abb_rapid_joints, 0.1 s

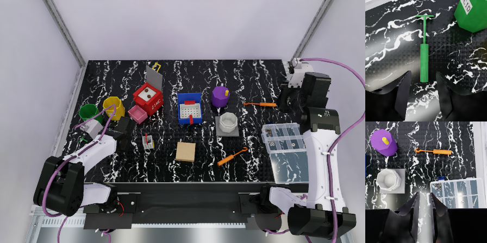R joints -7 62 73 -47 -6 -3, 296 -327 288, 81 0 -58, 1 -100 0, 11. L joints -17 74 34 -39 -58 -76, 228 367 70, 35 77 -53, 91 -41 0, 38. Camera -176 11 952, 51 1 -86, 0 -100 -1
T_ROB_R: MoveAbsJ [-7.4,61.6,73.4,-46.8,-6.4,-2.7], vmax, fine, tool0;
T_ROB_R: g_MoveTo 10.8;
T_ROB_L: MoveAbsJ [-17.5,73.6,34.4,-39.3,-57.8,-76.3], vmax, fine, tool0;
T_ROB_L: g_MoveTo 37.5;

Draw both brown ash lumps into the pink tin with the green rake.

T_ROB_R: g_MoveTo 10.2;
T_ROB_L: MoveAbsJ [-17.0,73.5,33.5,-37.7,-57.2,-75.4], vmax, fine, tool0;
T_ROB_L: g_MoveTo 38.4;
